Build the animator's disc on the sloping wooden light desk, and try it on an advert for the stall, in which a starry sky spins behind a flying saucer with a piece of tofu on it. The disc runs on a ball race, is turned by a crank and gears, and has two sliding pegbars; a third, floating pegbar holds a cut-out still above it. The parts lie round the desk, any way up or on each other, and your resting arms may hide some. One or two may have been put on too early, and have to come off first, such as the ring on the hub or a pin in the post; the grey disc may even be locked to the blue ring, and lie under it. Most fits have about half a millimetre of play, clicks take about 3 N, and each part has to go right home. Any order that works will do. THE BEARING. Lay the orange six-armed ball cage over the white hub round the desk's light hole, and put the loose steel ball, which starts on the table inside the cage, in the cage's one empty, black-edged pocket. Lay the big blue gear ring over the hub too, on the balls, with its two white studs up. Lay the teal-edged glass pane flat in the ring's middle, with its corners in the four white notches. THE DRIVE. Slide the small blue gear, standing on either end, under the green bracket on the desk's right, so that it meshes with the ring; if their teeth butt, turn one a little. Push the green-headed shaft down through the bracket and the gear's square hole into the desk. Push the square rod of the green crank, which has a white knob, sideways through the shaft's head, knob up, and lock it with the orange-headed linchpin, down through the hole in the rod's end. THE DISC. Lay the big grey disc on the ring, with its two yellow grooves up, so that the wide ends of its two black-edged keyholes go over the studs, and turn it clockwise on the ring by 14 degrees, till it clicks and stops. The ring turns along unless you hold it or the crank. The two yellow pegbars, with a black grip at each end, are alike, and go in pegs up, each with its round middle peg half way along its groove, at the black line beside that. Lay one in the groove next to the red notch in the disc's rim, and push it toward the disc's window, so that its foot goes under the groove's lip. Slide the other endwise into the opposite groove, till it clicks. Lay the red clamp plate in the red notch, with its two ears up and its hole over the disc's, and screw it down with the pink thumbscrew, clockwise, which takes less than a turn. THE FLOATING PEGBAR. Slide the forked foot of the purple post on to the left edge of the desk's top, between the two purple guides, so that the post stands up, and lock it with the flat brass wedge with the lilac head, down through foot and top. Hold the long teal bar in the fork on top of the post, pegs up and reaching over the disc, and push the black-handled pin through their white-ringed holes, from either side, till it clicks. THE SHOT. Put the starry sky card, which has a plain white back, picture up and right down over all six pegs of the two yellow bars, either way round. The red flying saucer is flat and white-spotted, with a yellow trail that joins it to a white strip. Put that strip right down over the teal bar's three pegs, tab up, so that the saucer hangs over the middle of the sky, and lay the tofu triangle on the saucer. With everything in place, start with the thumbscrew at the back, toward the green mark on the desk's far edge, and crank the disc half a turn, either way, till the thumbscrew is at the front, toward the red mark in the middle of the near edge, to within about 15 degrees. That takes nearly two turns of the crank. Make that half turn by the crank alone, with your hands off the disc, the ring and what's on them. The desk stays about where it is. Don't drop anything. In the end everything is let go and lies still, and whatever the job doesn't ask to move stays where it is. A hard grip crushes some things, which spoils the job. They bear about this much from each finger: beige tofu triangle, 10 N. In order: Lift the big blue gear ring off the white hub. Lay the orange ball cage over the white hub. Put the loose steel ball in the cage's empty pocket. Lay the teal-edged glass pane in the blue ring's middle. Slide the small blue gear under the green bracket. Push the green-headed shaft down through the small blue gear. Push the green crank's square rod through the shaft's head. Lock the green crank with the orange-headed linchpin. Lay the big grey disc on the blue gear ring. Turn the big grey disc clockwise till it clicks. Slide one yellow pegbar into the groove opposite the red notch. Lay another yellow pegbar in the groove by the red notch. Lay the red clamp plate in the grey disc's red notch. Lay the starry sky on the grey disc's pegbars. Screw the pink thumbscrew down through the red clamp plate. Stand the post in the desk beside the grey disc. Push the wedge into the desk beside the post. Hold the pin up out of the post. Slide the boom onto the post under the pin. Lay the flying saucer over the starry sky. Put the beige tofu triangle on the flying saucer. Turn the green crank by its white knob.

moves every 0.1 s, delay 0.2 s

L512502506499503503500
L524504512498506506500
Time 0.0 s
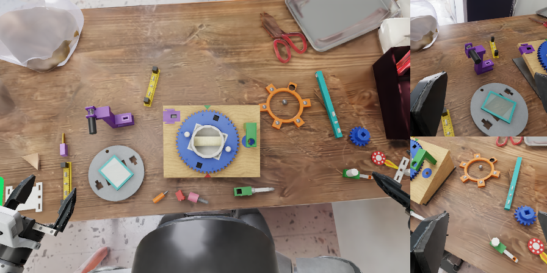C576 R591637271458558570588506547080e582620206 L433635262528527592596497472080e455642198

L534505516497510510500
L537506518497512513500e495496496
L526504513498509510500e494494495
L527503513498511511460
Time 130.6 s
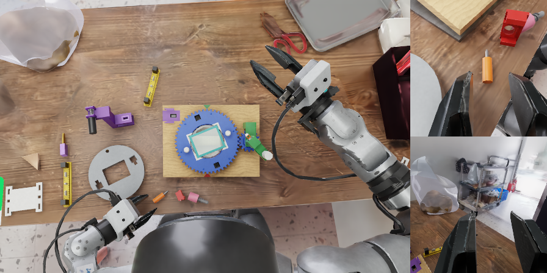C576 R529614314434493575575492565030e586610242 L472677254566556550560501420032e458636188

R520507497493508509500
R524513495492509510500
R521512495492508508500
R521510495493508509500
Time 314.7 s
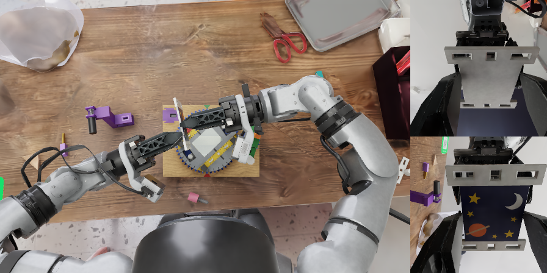C576 R492623287403507479498403477053e566610266 L495624283591486538505597525054e427604236

hold
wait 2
L500499500500501500517
L500500500500501500517
L500500500500500500514
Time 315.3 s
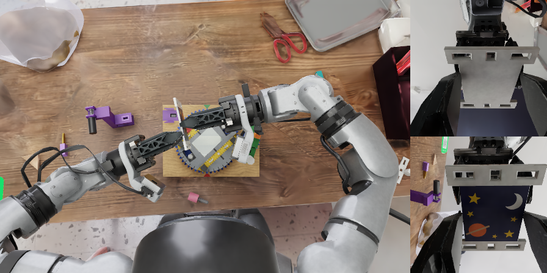C576 R492623287403507479498403477053e566610266 L495624283591486538505597525056e427604236

hold
hold
hold
hold
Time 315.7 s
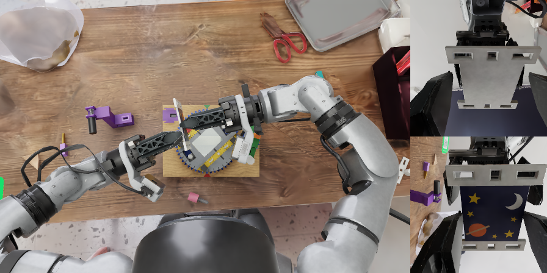C576 R492623287403507479498403476053e566610266 L495624283591485538505597525069e427604236

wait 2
L494501498
L490502496
L488502495
L490503496
L494503497
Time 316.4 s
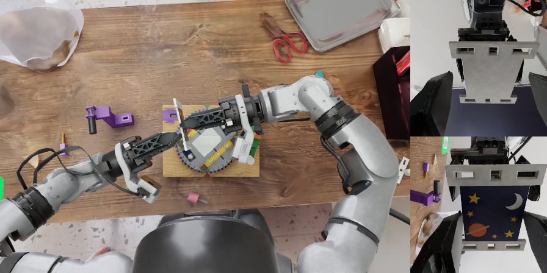C576 R492623287403507479498403476053e566610266 L492624282591485539505597525069e427603234

L495503497
L494503497
L494503498
L494503498
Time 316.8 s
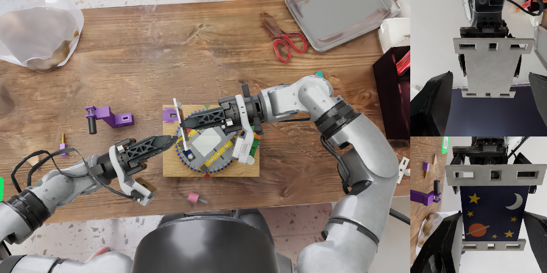C576 R492623287403508479498403476053e566610266 L490624281591485539506597525069e426602233

L494503497
L494503497
L496503498
L497503499
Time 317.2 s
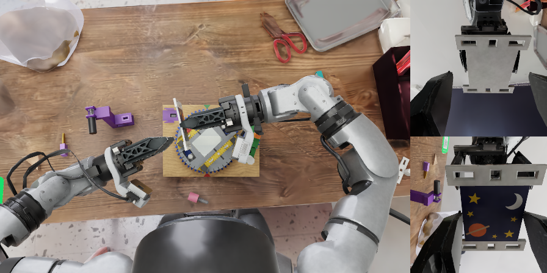C576 R492623287403507479498403476053e566610266 L488624280591485538506597525069e426601233

L498503500
L499503499
L499502499
L500502499
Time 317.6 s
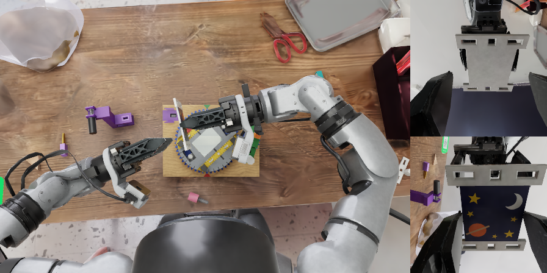C576 R492623287403507479498403476053e566610266 L488625280591485538506597525069e426601232

hold
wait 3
R505504499503500493490 L488502495499499500500
R509509497506500486490 L475504491
R509511495509498481490 L468508494492495497500
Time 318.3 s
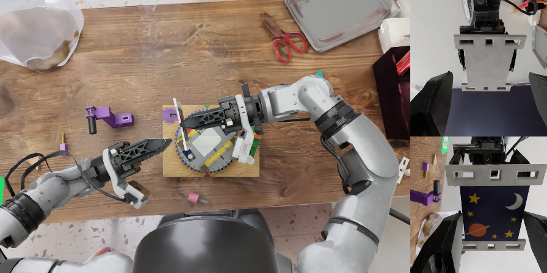C576 R493624287403510480495403476053e567609266 L487625279591485539505597525069e426601231

R506512493510497480490 L469510498486492494500
R506513494510497479490 L473510504482489492500
R506513495509498479490 L476509508481488492500
R505514496509498479490 L479509510481488492500
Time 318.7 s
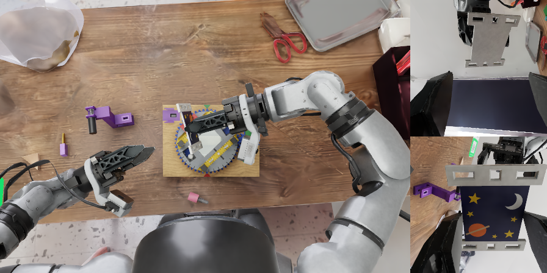C576 R496627286408535481473411463053e569604266 L476628277587487547508599513069e426599229

R505514496509499479490 L480509510480488492500
R505514497510499479490 L481510510480487492500
R505513498510499479490 L481510511480487492500
R506514499510499479490 L482510511480487492500
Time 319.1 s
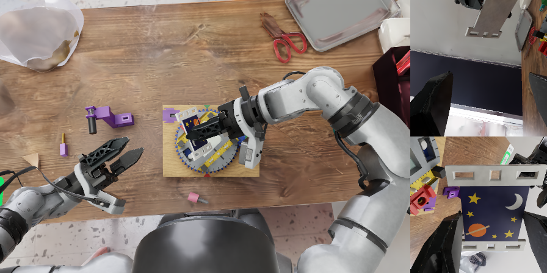C576 R497632285421560485453426452053e568598267 L470632280579491560518598492069e426598228

R506515499510499479490 L482510512480487491500
R505516498510499479490 L482510511480487491500
R505516499510499479490e488496507 L482510512480487492500
R506516500510500479490e487497507 L483510512480487492500
